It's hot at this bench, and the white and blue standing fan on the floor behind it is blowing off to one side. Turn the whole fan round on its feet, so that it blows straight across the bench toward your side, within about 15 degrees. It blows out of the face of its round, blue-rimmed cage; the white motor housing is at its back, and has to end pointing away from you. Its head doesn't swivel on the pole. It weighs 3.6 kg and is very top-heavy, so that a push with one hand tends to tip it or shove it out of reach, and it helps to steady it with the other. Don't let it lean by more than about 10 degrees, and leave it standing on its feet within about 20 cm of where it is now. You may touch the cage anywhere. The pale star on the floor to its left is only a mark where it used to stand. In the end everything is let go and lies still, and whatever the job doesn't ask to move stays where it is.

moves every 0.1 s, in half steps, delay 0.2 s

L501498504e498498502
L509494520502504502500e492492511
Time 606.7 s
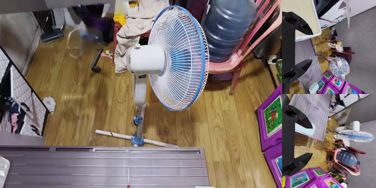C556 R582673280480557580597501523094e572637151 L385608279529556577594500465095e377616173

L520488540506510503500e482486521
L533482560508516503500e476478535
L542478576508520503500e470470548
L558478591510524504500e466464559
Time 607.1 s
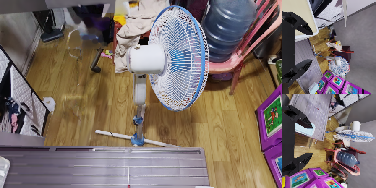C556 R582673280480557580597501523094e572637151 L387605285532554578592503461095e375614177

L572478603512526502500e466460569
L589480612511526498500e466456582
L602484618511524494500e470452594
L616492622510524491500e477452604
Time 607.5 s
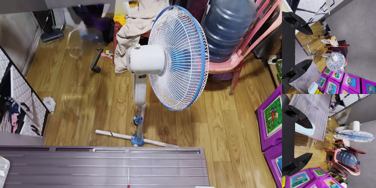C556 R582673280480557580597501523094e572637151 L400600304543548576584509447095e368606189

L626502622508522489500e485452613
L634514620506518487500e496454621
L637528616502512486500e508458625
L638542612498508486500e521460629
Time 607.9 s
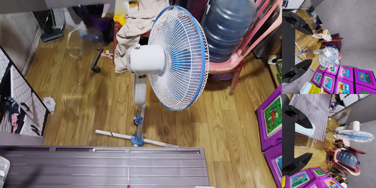C556 R582673280480557580597501523094e572637151 L424597330558538572575509435095e365597211

L637558606496504485500e533466629
L630574598496498487500e544474625
L623588591494494489500e557480621
L612598581493490491500e566486616
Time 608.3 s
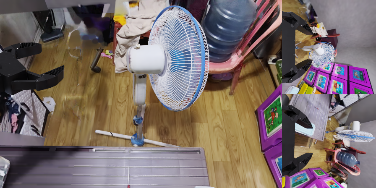C556 R582673280480557580597501523094e572637151 L453604353565530570573502432095e370589237

L600606571493486495500e573492607
L590610559494484497500e579498596
L579608550496484499500e585502587
L566604539498484502500e585508577
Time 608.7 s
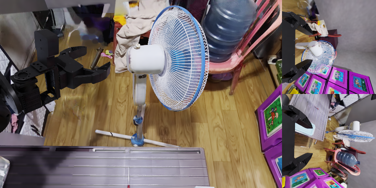C556 R582673280480557580597501523094e572637151 L475621369560528575579495438095e383586259

L554594531499482504500e585510565
L545584524501484504500e580512554
L540570517503486505500e576514545
L530558513503488505500e567514535
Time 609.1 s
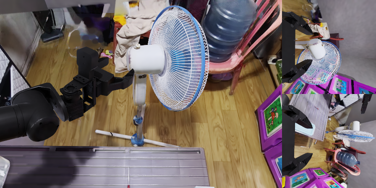C556 R582673280480557580597501523094e572637151 L488639377551528581586495449095e400587274

L525546506503490505500e559512526
L517534507506490503500e547510520
L514524502504494501500e536510514
L508516501e519506507
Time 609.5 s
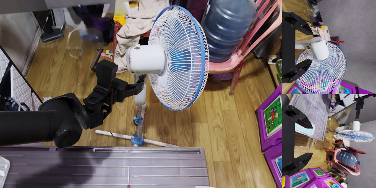C556 R582673280480557580597501523094e572637151 L495649380543527586590499456095e413589281

L502506502e508502503
hold
hold
hold
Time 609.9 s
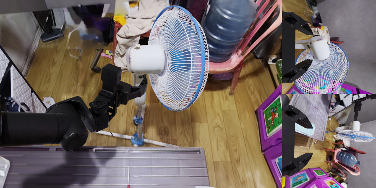C556 R582673280480557580597501523094e572637151 L496652380541526587591500458095e417590283

hold
R495492530505500505500
R491484557509500508500
R489480567511498508500e553534549
R483478566511498510500e555526548
R481482566509498510500
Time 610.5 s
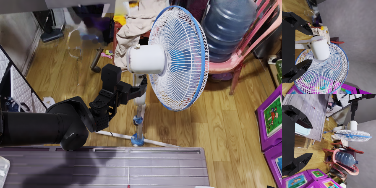C556 R581671287478553582597503523094e575642156 L496652380541526587591500458095e417590283

R479480563511498508500
R477478565511498508500
R473478564511498510500e527528555
R471478562511498510500e526522551
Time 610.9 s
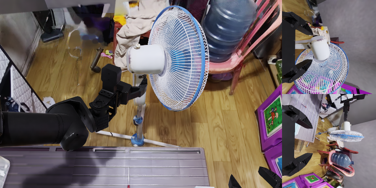C556 R577668300475546585597508525094e583649167 L496652380541526587591500458095e417590283

R472482560511500510500
R467478564511500510500
R468478560511498510500
R468478560511498510500
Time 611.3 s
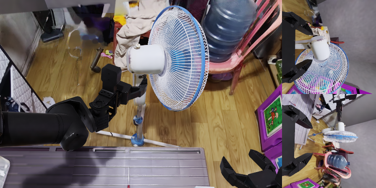C556 R572664311472539588596512525094e586654176 L496652380541526587591500458095e417590283

R467480564511498510500
R468480560511498510500e503518555
R468482560511498510500e501516553
R466482559509498508500
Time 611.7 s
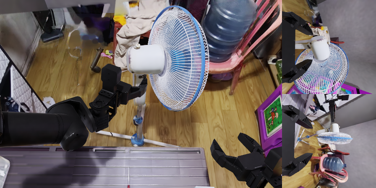C556 R565659325468529590595517528094e585660189 L496652380541526587591500458095e417590283

R467482555509500508500
R478488535507500507500
R483494528503500505500
R485494528503500505500e504502525
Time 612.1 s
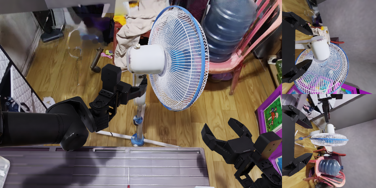C556 R559655336466521592593520530094e584663199 L496652380541526587591500458095e417590283

R483494528505498505500e506500523
R488500522
R491498519502500502500
R491496517
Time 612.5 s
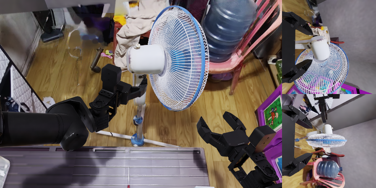C556 R556654341465517592593522531094e584664203 L496652380541526587591500458095e417590283

R492498513502500502500
R494498511
R496500510502500502500e509496506
R494498511e509496506
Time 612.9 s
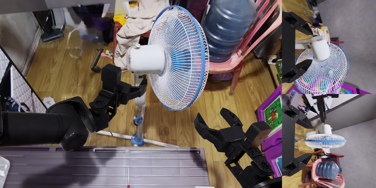C556 R554653344465516592592523531094e583665206 L496652380541526587591500458095e417590283

R494502509502500500500
R495500505
hold
hold
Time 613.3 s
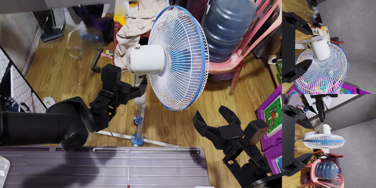C556 R554653346465514593592523531094e584664207 L496652380541526587591500458095e417590283

hold
R496502512500500500486 L502504511
R490504523500500500486 L507508521
R488504526500500502488 L510510524
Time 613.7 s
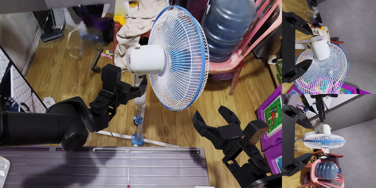C556 R553653346465514593592523531094e584665208 L496652381541526588591500458095e417591283

R490504525500500502494 L511508522502500502500
R492504523500500500485 L509508520
R492502521500500500486 L511508518
R490502521500500500488 L509506518
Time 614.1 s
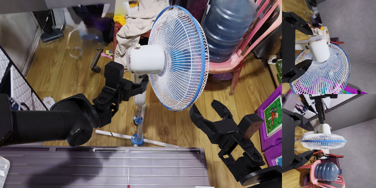C556 R551654351465514593592524531079e582665212 L498654385540526588591501458095e421593284

R493502519500500500495e507496517 L508506515
R493502515e510494514 L506504515e502520500
R498504512 L506504511e500518500
R496504512500500498485 L504502511
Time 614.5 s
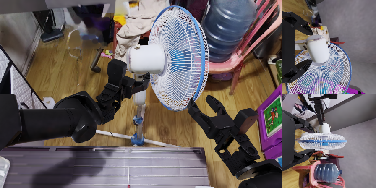C556 R550654355465514592592524531066e582665216 L499655389540526588591501458095e423595285

R496502512500500498486 L504504511
R496500512500500500488 L507504509
R498500510500500500495 L505504509
R499502508 L507502507
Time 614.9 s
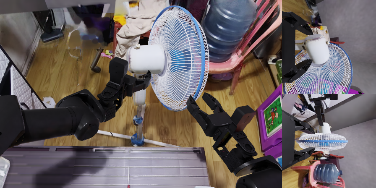C556 R549655357464514592592524532055e583665218 L500656391540526588591501458095e424598285

R497502508 L505502507
R496502510 L505502507e498516500
R497500508 L505502507e498518500
R497500504500500500460 L501502508
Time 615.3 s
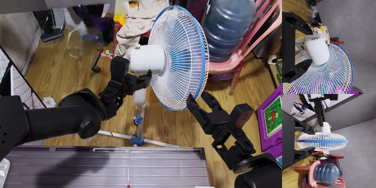C556 R548655358464514592592524532052e582665220 L501656392540526588591501458095e426599285

R498500502500500500460 L503502509
R498500502500500500460e510496500 L507502507
R500504502500502500471e512496500 L509504506
R500500500500500500481 L500500500500500500500
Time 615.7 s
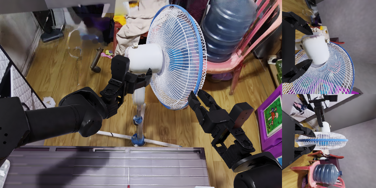C556 R548655359465514593592524532025e582665221 L501656394539525588591501459095e426601285

R500500500500500500484 L500500500
R500500498500500500485
R501502496500500500485
R492500497
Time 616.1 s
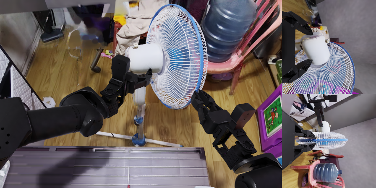C556 R550655359466514593592524530016e582665220 L501657395539526588591501459095e427602285

R492500497
R492500499
R492500499500498500514
R492500499500498500513
R491500505500496500512
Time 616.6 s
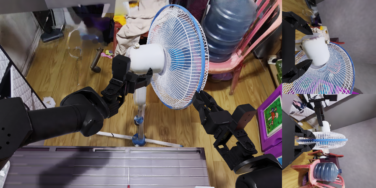C556 R550655358466514593593523530016e582665220 L501657395539526588591501459095e427602285

R496500512500494500505
R498502514
R503504509
R499506508498498500500
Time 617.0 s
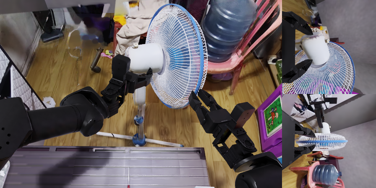C556 R548654359463513592591523533029e583664221 L501657395539525588591501459095e427602285

R498506512498496500500
R496508513498494500500
R493510507
R492512501498498500471 L504500499
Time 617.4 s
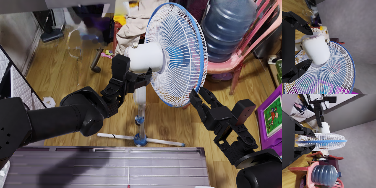C556 R549653361462513592591523534029e583664223 L501657395539525588591501459095e427602285

R492512499496498501471 L504500499
R488512498496498501478 L507500497
R488510498498498502485 L511500494
R488512498498498500485 L511500494
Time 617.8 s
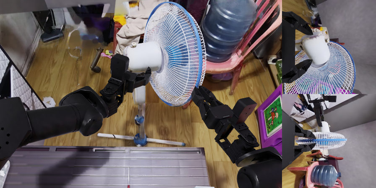C556 R550653362462513591591523535016e584663224 L500657396538525589592501460095e427602285

R488512498498498500485 L511500494
R488510498 L511500494
R488510498 L511500494
R488512498 L511500494
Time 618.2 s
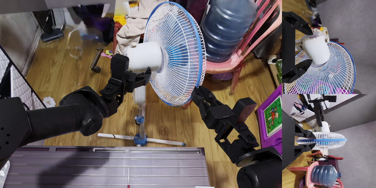C556 R550653362462513592591522535016e584663224 L500657396538525589592501460095e427602285

R488512498 L511500494
R488510498 L511500494
R488510498 L511500494
R488512498 L511500494
R488512498 L511500494
R488510498 L511500494
R488510498 L511500494
R488512498 L511500494
R488512498 L511500494
R488510498 L511500494
R489512492 L513500494500506500500
R488512488498500502490 L513500494500506500500
R487510482498504502490 L515502492498508500500
R487508480498506502490 L515502492498508500500
R486506473500506502490 L515502492498510500500
R486502471502506502490 L515502492498512500500
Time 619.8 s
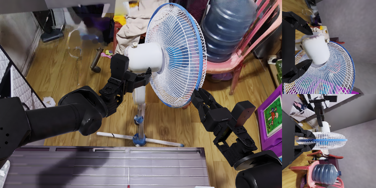C556 R549654360464513593592523532016e583664221 L501657395541526588591501458095e426602285

R483498471502508502490 L513502494498512500500e490512496
R475494469504508503492 L509504495500512500500e488514496
R475492478504504503492e503500480 L505504497498506498500
R469494481502504502493e504498487 L500504498498506500500
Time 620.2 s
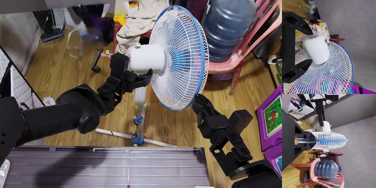C556 R549656355472513595594523525008e580666215 L503657394547526584587501451095e425602285

R490500486500512498500 L498504498500510500500
R488500486500508500500 L498504500500508500500
R488498488500510500500 L496506501500508500500
R488498486500514500500 L494506501498510502500
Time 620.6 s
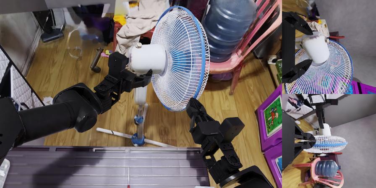C556 R543655351475512596595524522000e579667212 L503656394553526581584500446095e424603285

R486500488500508502500e505498493 L492506501498506502500
R488498488500508500500e513496496 L489504502500506502500
R490500488501512496500 L491502503500508500500
R486498489502510500500 L491504503500506500500
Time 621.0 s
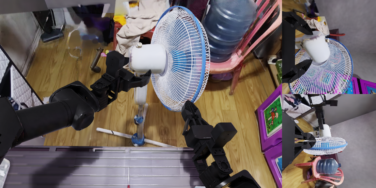C556 R540655348481512597596525515000e576667210 L503657394558526577580500440095e423603285

R486500489500510502500 L489504504500506500500
R486498488500512500500e500500500 L491502503500508502500
R486498489500508500500e512496504 L491504505500506502500
R485498491500508498500 L491502505500506500500e494514497
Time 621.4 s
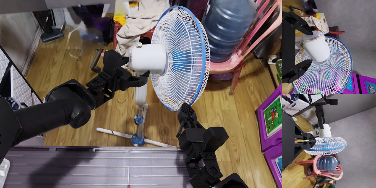C556 R536655346489512599597524508000e574668208 L503657394563526574576500435095e423604284

R485496491502512498500 L491502503500508500500e494516497
R485496491502510500500 L491502503500506500500
R485500491500510500500e502500511 L491502505500506500500
R486500489500512500500e504500515 L491502505500508500500
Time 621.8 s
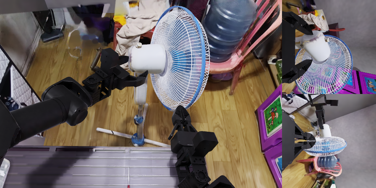C556 R532655343495512599597524502000e573668209 L502657394567526570572500431095e422606284

R483500493500508500500 L493502505500506500500
R485500495500510500500 L495502505500506500500
R487498496500512500500 L493502503500508500500
R485500493500510500500e503500519 L493502503500506502500
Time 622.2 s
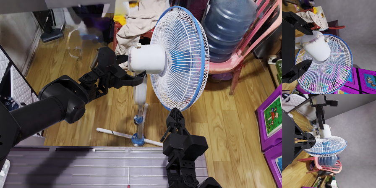C556 R528655341501512599597524496000e572668210 L502657394571526566568500427095e423607284

R488500496500510500500e512498524 L495502505500504502500
R488500498500508498500 L495500505500506500500
R487500496500508498500 L495500503500506500500
R492500497500508500500 L495502503
